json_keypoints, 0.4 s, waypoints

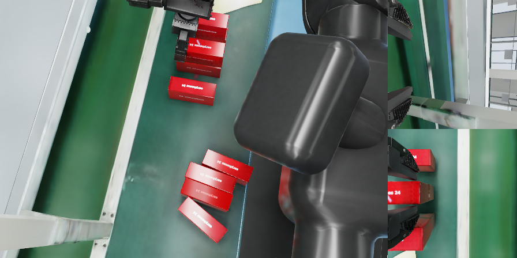R 299 -276 117, 11 0 -99, 0 -100 0, 49. L 374 339 279, 93 -24 -27, -25 -97 2, 82. Camera 183 174 994, 5 -26 -96, -98 -19 0
{"right": {"points": [286.4, -275.5, 236.0, 299.2, -241.3, 116.7, 299.5, -309.9, 116.7]}, "left": {"points": [261.7, 368.3, 311.3, 360.9, 289.6, 280.0, 386.2, 388.8, 278.0]}}

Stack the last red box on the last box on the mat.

{"right": {"points": [284.6, -265.4, 276.0, 297.8, -230.7, 156.6, 297.1, -300.8, 156.8]}}
